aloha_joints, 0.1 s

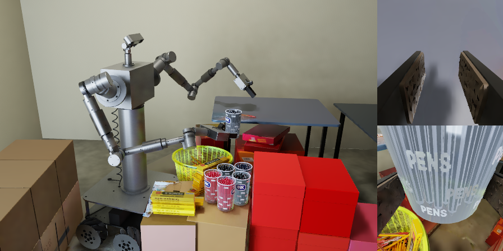R joints 120 -106 -88 -81 60 46 -52, 565 8 743, 54 80 -27, 83 -56 0, 75. L joints 62 73 -97 -106 -28 88 -23, 596 536 835, 68 -1 -74, -1 -100 1, 30. Camera 946 -1671 1414, -33 88 -34, 94 35 0
[1.091, 1.275, -1.694, -1.856, -0.485, 1.531, -0.408, 0.38, 2.093, -1.854, -1.539, -1.415, 1.043, 0.795, -0.909, 0.96]

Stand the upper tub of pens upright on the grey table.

[1.098, 1.263, -1.719, -1.854, -0.495, 1.533, -0.401, 0.38, 2.155, -1.889, -1.577, -1.389, 1.032, 0.824, -0.900, 0.45]
